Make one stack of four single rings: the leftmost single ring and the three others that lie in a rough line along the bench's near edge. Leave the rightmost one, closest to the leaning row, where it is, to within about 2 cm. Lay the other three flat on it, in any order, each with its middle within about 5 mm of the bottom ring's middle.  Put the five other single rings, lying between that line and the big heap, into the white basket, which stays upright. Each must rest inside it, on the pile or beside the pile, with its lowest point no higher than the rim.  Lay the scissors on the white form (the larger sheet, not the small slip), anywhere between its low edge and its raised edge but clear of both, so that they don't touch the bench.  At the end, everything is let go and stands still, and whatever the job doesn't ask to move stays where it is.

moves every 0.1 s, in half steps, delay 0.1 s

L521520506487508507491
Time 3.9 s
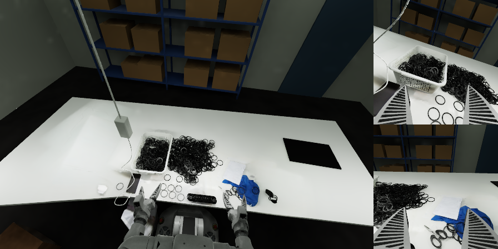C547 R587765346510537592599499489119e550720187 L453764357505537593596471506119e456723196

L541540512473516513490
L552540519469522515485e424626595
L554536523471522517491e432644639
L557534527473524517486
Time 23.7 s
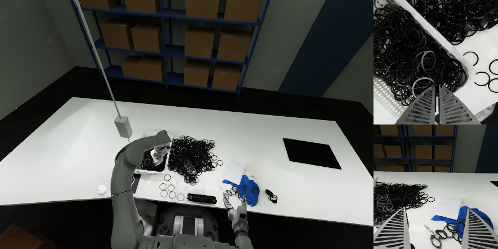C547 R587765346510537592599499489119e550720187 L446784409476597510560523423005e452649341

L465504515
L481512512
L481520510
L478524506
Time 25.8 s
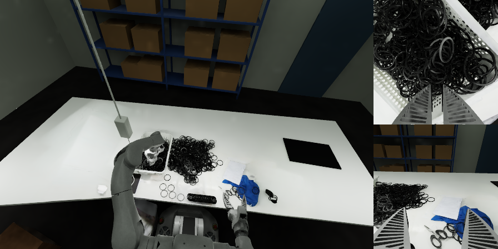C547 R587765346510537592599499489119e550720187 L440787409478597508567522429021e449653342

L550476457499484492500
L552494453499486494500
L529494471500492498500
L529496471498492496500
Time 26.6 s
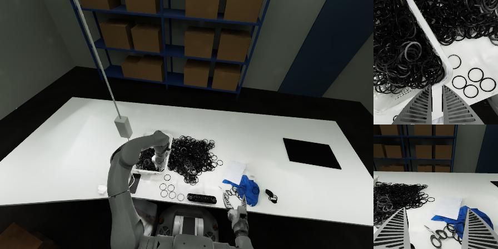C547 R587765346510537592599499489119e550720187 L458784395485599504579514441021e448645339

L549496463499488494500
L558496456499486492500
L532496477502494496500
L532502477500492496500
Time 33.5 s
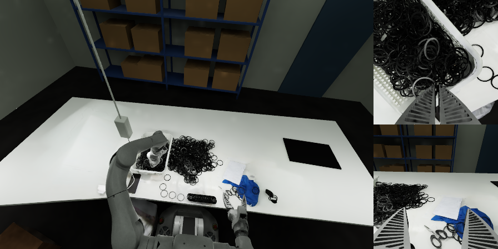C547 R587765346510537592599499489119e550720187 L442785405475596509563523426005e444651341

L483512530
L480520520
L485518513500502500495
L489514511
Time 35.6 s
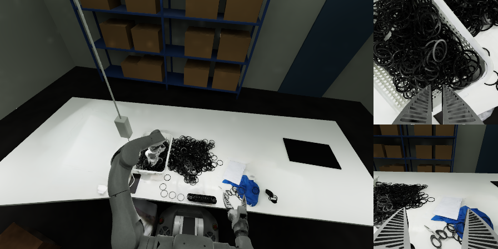C547 R587765346510537592599499489119e550720187 L442785406479597508569521430020e446651341

L545494446499482492500
L525496468500490496500
L527496469499490494500e505478489
L542496456499486492500e505474488
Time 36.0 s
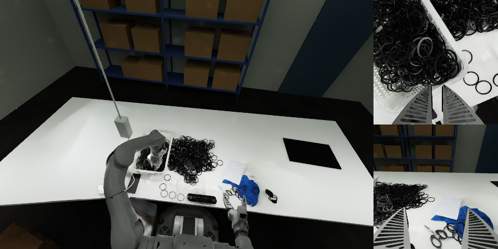C547 R587765346510537592599499489119e550720187 L450785395484599504578515440020e442646338

L554490455501486492500
L532492475501492494500
L528498473499490494500
L540504458499484492500
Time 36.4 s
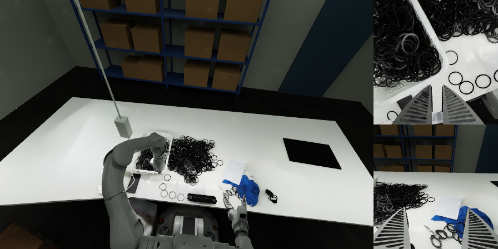C547 R587765346510537592599499489119e550720187 L458784388488599503584511446020e442643336

L550506449499482490500
L539528460499486492500
L529550471499488494500
L523562470499488494500
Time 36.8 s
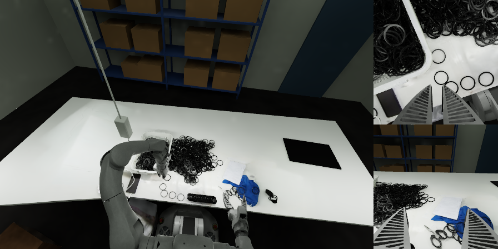C547 R587765346510537592599499489119e550720187 L466790380494600501589506455020e440644336

L520566474499488494500
L516570478497488494500
L512574481497488494500e484554520
L505548486498494496500e485538511
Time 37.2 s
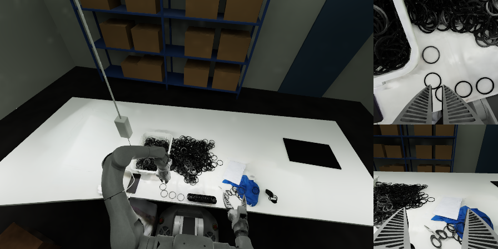C547 R587765346510537592599499489119e550720187 L470803377498600501593502462020e439651339

L501542490498496498500
L506542495
L508542495500498498500
L505534493
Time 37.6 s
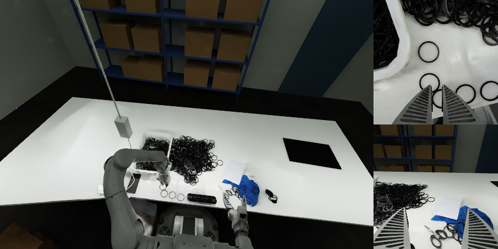C547 R587765346510537592599499489119e550720187 L470811375499600500593501464020e438657341

L504528496500498498500
L504524498
L504518498
L504510498
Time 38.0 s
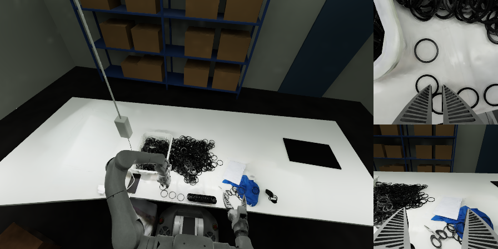C547 R587765346510537592599499489119e550720187 L470816374499600500594501465020e438661342

L504508500e494512501
L502510502e494514503
L496512498
L498510498
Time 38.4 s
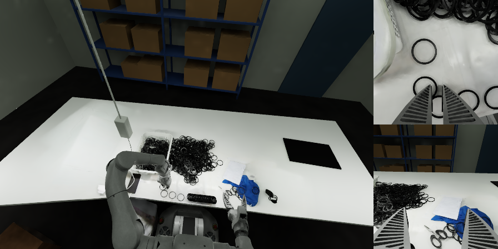C547 R587765346510537592599499489119e550720187 L471818375500600500594500465020e438663343

L500506500
L502504500
L502504500
hold
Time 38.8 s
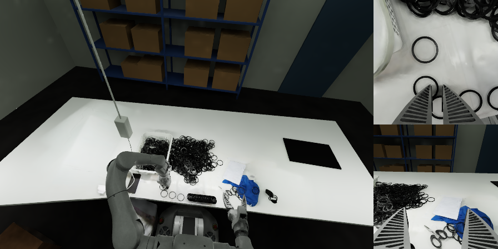C547 R587765346510537592599499489119e550720187 L471819374499600500594501465020e438664343

hold
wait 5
L500500500500498500494
L500502500500498500494
L500502500500498500493
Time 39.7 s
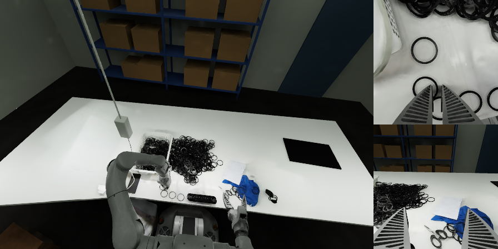C547 R587765346510537592599499489119e550720187 L471820375500600500594500465014e438664343

L500502498
L500502498500500500488
L500502498500500500490
hold
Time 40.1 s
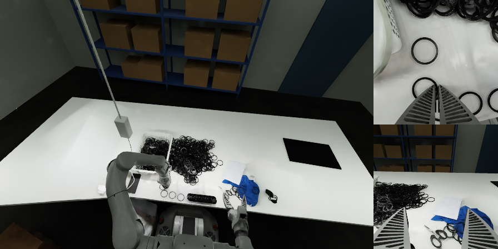C547 R587765346510537592599499489119e550720187 L471820375500600500594500466005e438663343

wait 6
L500466498
L500430498
L494400501501508506496
L492388503501518510496
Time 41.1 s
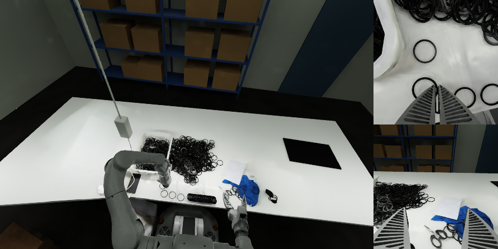C547 R587765346510537592599499489119e550720187 L471809375499600500593501464005e437657341

L495384507501522512496e500434474
L493384509501522514496e501438472
L466410525501524514496
L446432549501528516496
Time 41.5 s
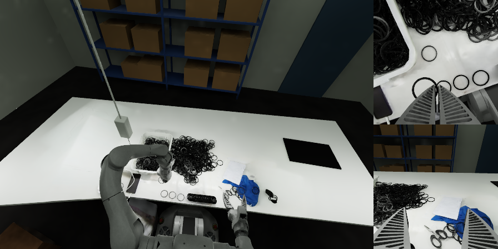C547 R587765346510537592599499489119e550720187 L469788377490600502585510449005e438646337

L441464558501522514496
L447486553501516510496
L446502543499514508496
L446504541499514508496
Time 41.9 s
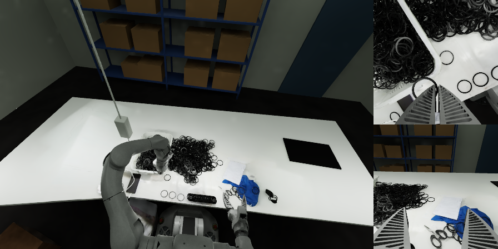C547 R587765346510537592599499489119e550720187 L458783390483598507576517437005e439646337

L446504543499514508496
L448502543499512508496e523506508
L448504541499512508496e531502509
L455498552501514508496
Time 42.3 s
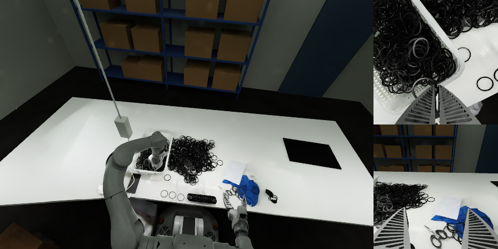C547 R587765346510537592599499489119e550720187 L447784399478597508568521430005e441648339

L458498550501514508496
L473504529501508506496
L480512520
L478518520
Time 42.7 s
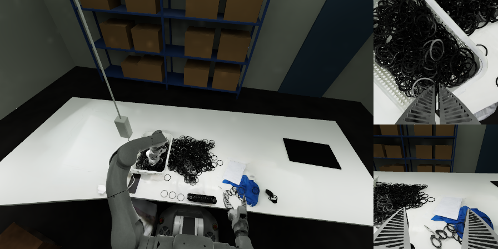C547 R587765346510537592599499489119e550720187 L441784407475596510563524426005e445650340

L478518518500502502496e521510508
L483516514e523508506
L493508515
L493506513
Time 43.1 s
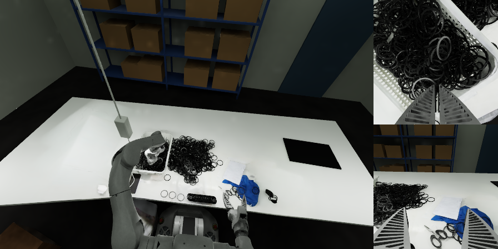C547 R587765346510537592599499489119e550720187 L437787411475596511562525425005e448652341

L491508507
L491508507
L491508507
L490506505500502502496
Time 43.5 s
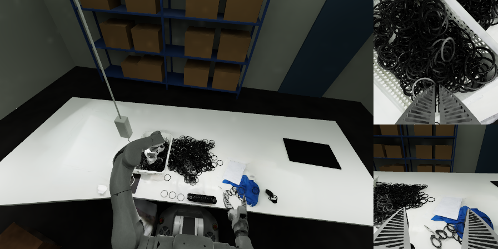C547 R587765346510537592599499489119e550720187 L436789412475596511562525425005e449653342

L490506505
L494504503
L496502500
L496502498
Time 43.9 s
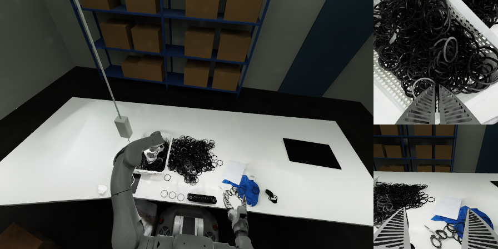C547 R587765346510537592599499489119e550720187 L435789413474596511561525425005e449654342

L496502498
L496502498
L496500498
L496500498
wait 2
L498500498498500500517
L498498500500500500517
L533474485499494494520
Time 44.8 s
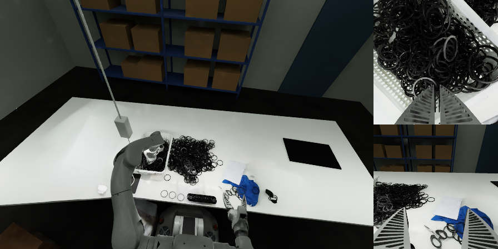C547 R587765346510537592599499489119e550720187 L435790413474596511561525425019e449653342

L567452468497488490509
L573460465497488492518
L565484468499490494515
L561498466499492494508
